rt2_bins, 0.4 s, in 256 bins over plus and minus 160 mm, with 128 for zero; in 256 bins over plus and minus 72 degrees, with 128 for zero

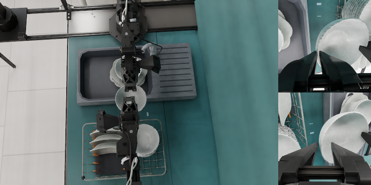R -8 -56 234, -1 42 -91, -1 91 42, 24. L -2 62 229, 0 -33 -94, 0 -94 33, 2. Camera 14 -285 1275, 2 29 -96, 100 -6 0

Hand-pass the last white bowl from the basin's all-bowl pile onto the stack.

0 128 128 128 128 128 128 255 128 128 128 128 128 128 255
